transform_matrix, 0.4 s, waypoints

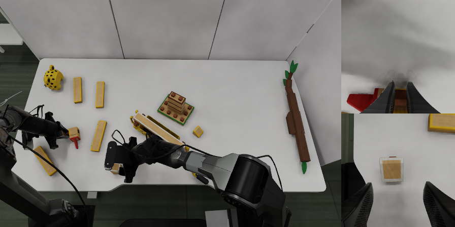R 179 154 87, 1 51 -86, 100 -2 -1, 56. L 302 404 23, 12 -31 -94, 93 37 0, 12. Camera 4 -2 856, 43 -1 -90, 2 -100 2
right matrix: 0.020 1.000 0.006 0.179 0.859 -0.020 0.512 0.154 0.512 -0.005 -0.859 0.087; gripper: 0.056
left matrix: -0.345 0.930 0.125 0.302 0.878 0.367 -0.308 0.404 -0.332 0.003 -0.943 0.023; gripper: 0.012

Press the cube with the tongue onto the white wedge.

right matrix: 0.003 1.000 -0.004 0.173 0.867 0.000 0.499 0.155 0.499 -0.005 -0.867 0.082
left gripper: 0.000
